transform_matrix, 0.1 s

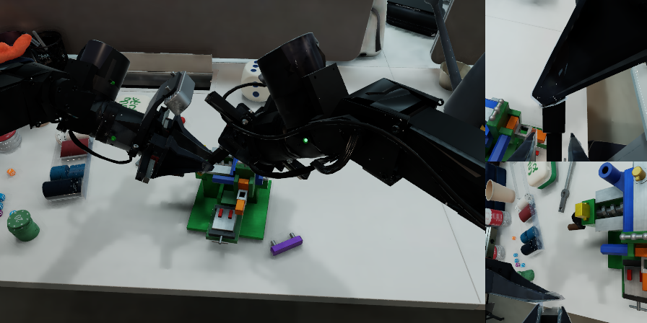R 336 9 248, 49 57 -66, -7 -73 -68, 14. L 330 44 223, -1 -90 -44, -98 -8 18, 24. Camera -32 -36 616, 68 5 -73, 7 -100 0
right matrix: 0.871 -0.067 0.487 0.336 -0.378 -0.726 0.575 0.009 0.315 -0.684 -0.657 0.248; gripper: 0.014
left matrix: 0.199 -0.980 -0.010 0.330 -0.432 -0.078 -0.898 0.044 0.880 0.184 -0.439 0.223; gripper: 0.024

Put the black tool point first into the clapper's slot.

right gripper: 0.000
left matrix: 0.199 -0.980 -0.009 0.330 -0.431 -0.079 -0.899 0.046 0.880 0.182 -0.438 0.226
